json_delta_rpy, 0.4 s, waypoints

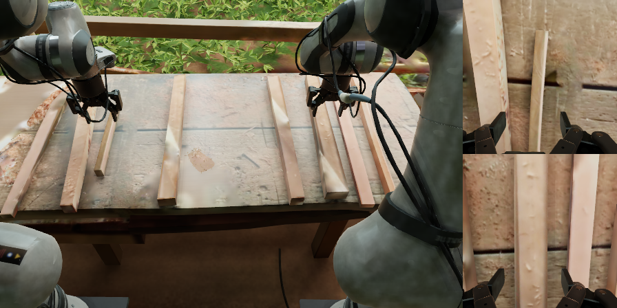R 620 -342 73, 1 -2 -100, -1 -100 2, 76. L 572 343 78, 0 -1 -100, 12 -99 1, 74. Camera -180 -37 797, 66 -1 -75, 1 -100 2

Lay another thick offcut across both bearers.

{"right": {"position": {"x": -1.2, "y": 2.6, "z": -0.6}, "rotation": {"roll": 1.4, "pitch": 0.8, "yaw": 0.5}}, "left": {"position": {"x": -13.4, "y": 71.9, "z": -6.6}, "rotation": {"roll": 0.2, "pitch": -0.3, "yaw": 1.6}, "grip": 0.82}}
